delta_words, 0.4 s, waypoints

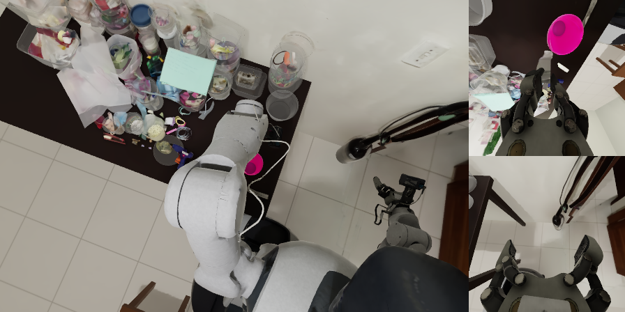R 604 959 63, 22 59 78, 96 0 -28, 121. L 36 878 196, 1 100 0, -16 0 -99, 11. Camera 1151, 0 99 17, 100 0 0

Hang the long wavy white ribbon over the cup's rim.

L left 5 up 1 near 35 ccw 3 close 11
